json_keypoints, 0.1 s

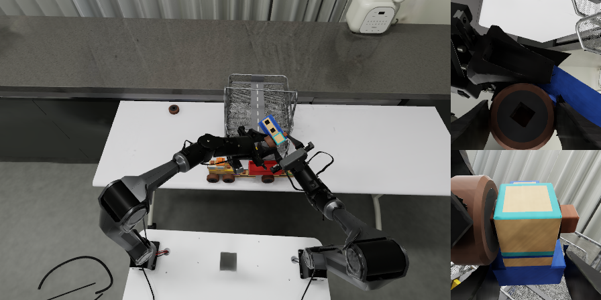R 334 -158 256, 86 50 6, 43 -80 42, 52. L 301 -116 284, 31 -89 -32, 92 37 -15, 51. Camera -130 -2 938, 52 3 -85, 5 -100 -1
{"right": {"points": [230.5, -217.8, 248.4, 318.6, -129.0, 240.5, 349.6, -186.1, 271.0]}, "left": {"points": [263.8, -8.6, 322.5, 334.0, -102.5, 278.7, 269.0, -129.1, 289.1]}}

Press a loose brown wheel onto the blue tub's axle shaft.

{"right": {"points": [223.6, -207.9, 237.8, 309.1, -119.8, 224.5, 337.2, -162.0, 253.0]}, "left": {"points": [261.8, -9.3, 332.6, 328.3, -107.4, 298.2, 275.8, -128.9, 306.0]}}
